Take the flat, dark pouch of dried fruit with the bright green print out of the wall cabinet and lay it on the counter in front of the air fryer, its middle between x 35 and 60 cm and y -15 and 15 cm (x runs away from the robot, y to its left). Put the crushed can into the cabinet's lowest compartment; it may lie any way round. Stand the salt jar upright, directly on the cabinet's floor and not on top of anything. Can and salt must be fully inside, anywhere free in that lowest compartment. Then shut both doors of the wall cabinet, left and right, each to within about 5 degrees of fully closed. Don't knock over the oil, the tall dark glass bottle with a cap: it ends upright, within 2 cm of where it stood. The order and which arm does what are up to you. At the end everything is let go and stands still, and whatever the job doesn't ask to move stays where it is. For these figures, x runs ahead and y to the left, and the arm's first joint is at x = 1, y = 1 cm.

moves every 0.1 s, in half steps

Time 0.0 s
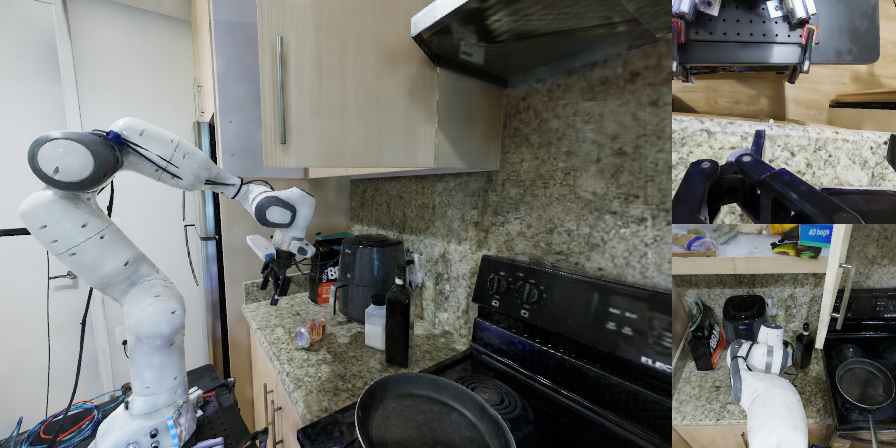C508 R444587455462592501448478582088e374488388

R521520506509496496500
R540538511517492492500
R560558515525490490500
R570568517530488490500
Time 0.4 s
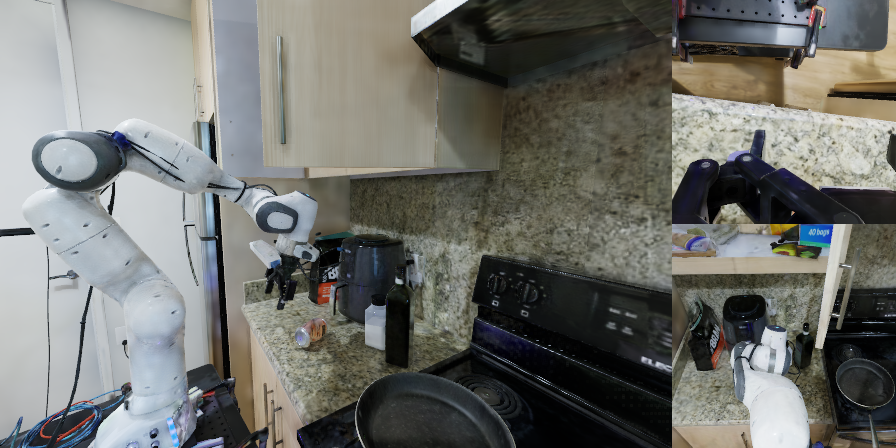C508 R450592456466594506444474579088e376487389

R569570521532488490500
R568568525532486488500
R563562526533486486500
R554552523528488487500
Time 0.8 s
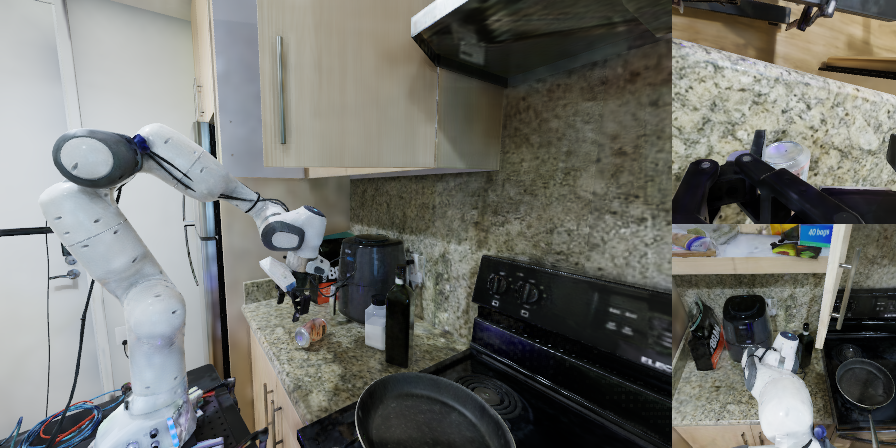C508 R460601458471594518437467570088e383486392

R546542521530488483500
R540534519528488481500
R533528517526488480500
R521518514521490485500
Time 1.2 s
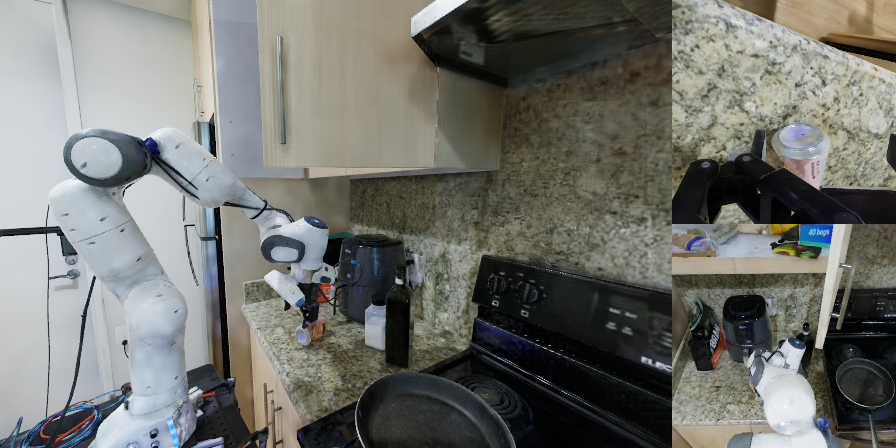C508 R465607460477593528431464563088e387486393

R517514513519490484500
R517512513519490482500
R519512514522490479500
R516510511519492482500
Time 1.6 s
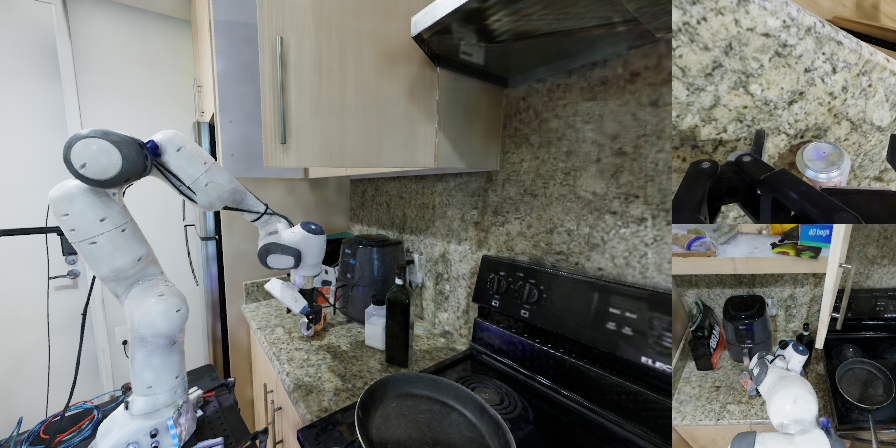C508 R468609461482592534425465556088e388486392

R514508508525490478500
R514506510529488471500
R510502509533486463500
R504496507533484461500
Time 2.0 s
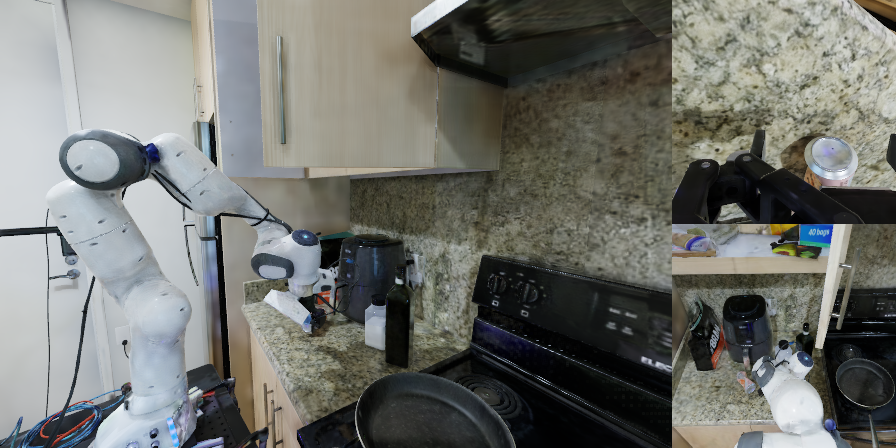C508 R471611461491589544418469547088e388486389

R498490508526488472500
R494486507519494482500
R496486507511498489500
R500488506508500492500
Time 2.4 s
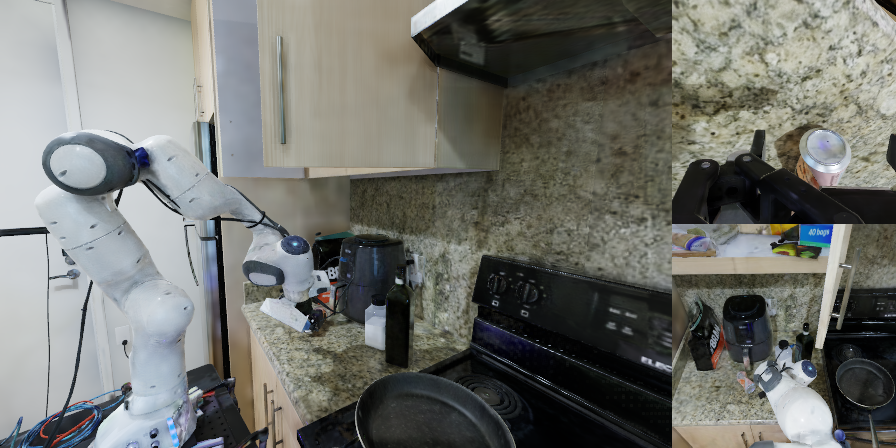C508 R470611461496587550414472542088e387487384

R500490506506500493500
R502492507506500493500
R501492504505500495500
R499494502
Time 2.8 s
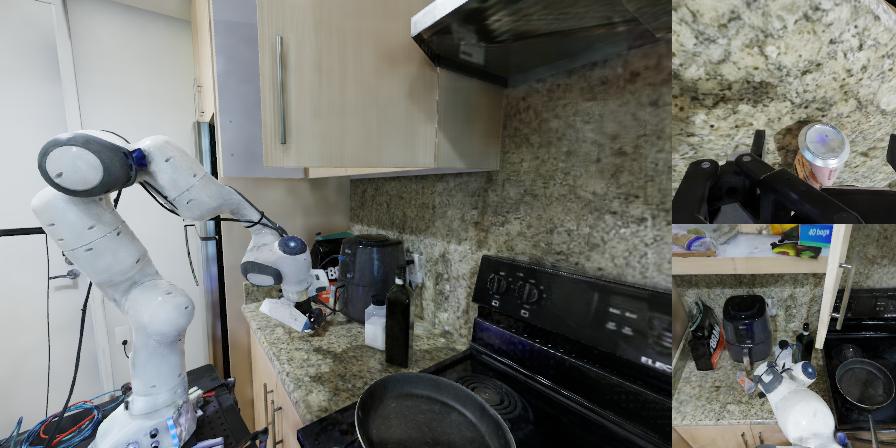C508 R471610462498586552413473541088e386488383

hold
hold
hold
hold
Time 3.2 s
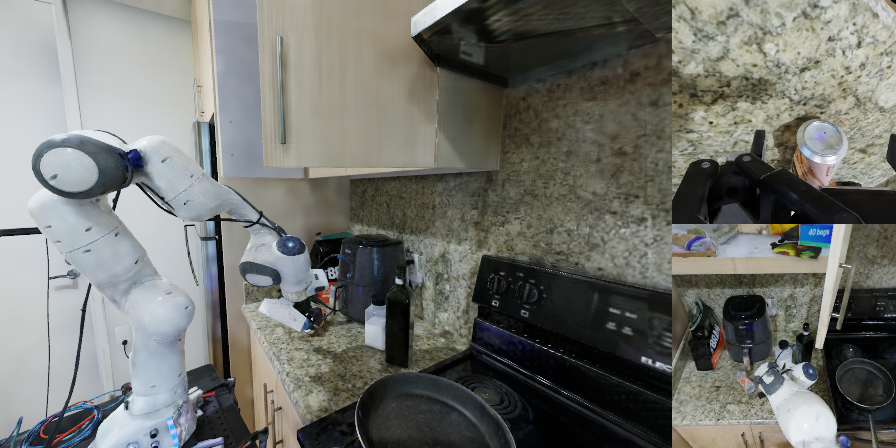C508 R470610462499585553413473541088e386488382

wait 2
R503506526
R507508550
R510512575
R517518588
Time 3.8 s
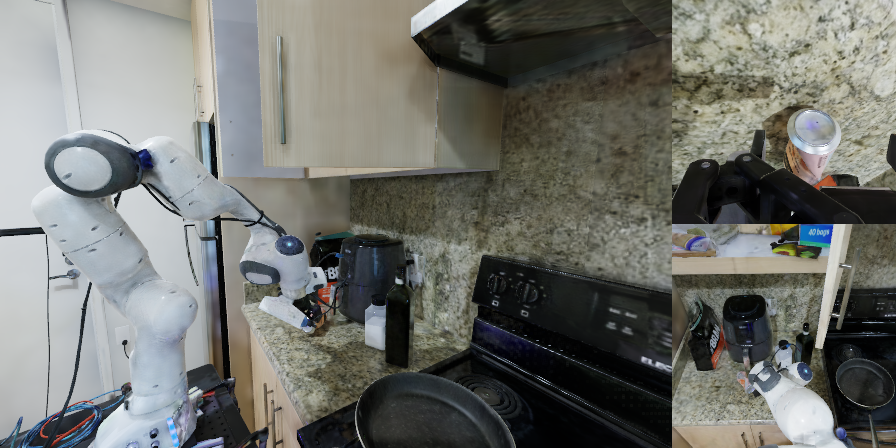C508 R469609470499584555413472541088e389488383

R524520579494498500500
R528530580494498500500
R530540581494498500500
R528538566494498500500
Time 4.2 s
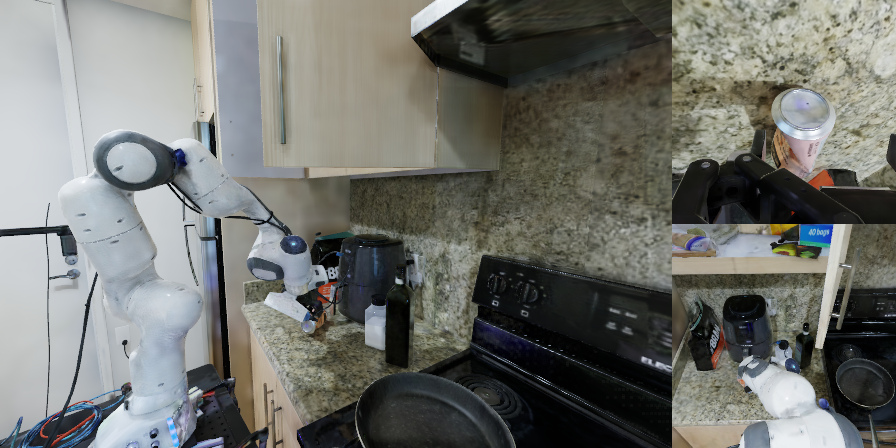C508 R470612482499584555413472541088e398486392

R526552557492498500500
R525558546492498500500
R524560540494500498500
R523548529494500498500
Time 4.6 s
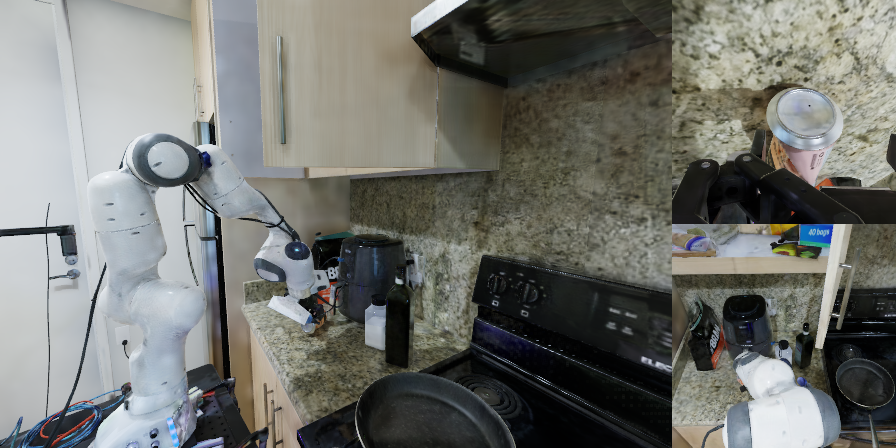C508 R471618488498584554413472541088e403485404

R522542525494498498500
R521536522
R516532523
R515528523
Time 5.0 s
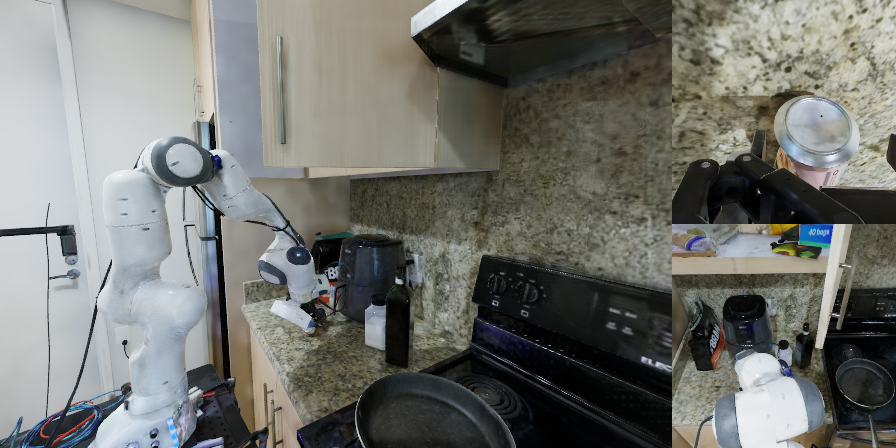C508 R472623490499585553413473542088e405486412

R513526522
R511524522
R508524523
R506524524
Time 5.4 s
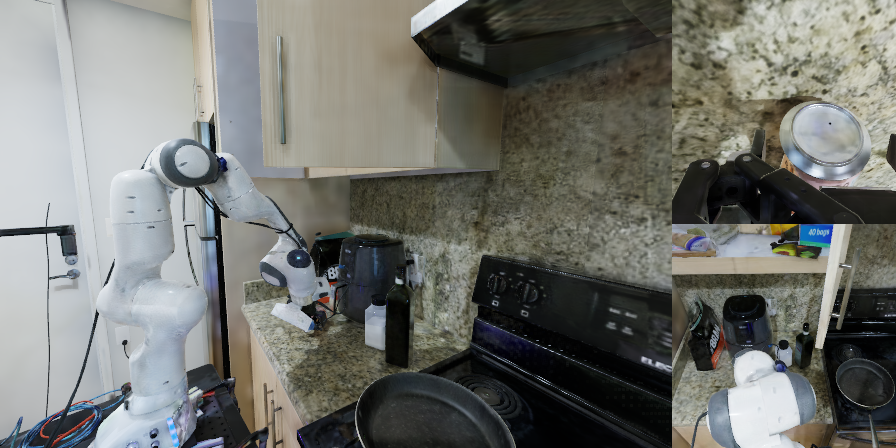C508 R473626491500586552413474542088e406487417

R504520522
R504514522
R505508520
R503504519
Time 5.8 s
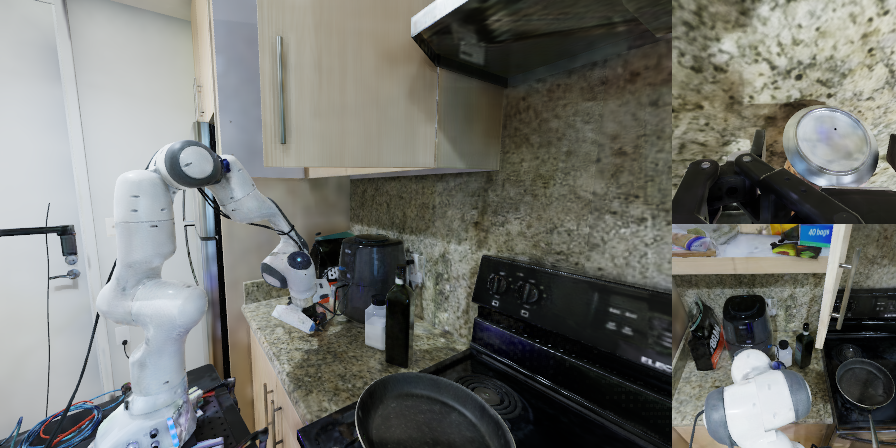C508 R473627491500586551413475542088e407487420

R501504519
R501504519
R503504513
R502504509
